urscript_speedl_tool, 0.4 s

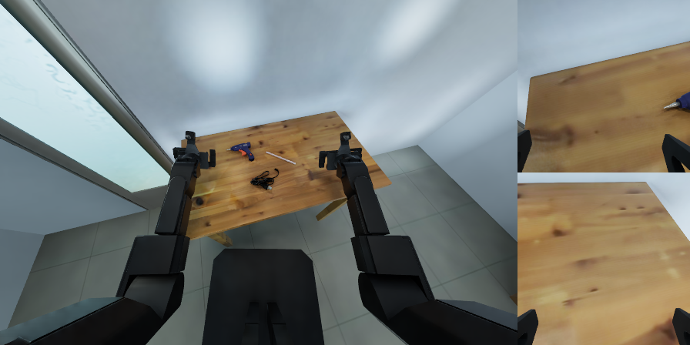R 308 506 392, 10 53 84, 99 -16 -2, 99. L -242 502 397, -8 50 86, 99 13 2, 99. Base. Camera 608, 0 86 51, 100 0 0

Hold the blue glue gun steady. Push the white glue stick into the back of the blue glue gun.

speedl(in_tool([0.006, -0.045, -0.003, 0.25, 0.04, -0.08]), a=5) # right
rq_move(111) # right
speedl(in_tool([-0.013, 0.018, 0.002, 0.08, -0.18, -0.08]), a=5) # left
rq_move(109) # left
set_base([0.000, 0.000, 0.006])
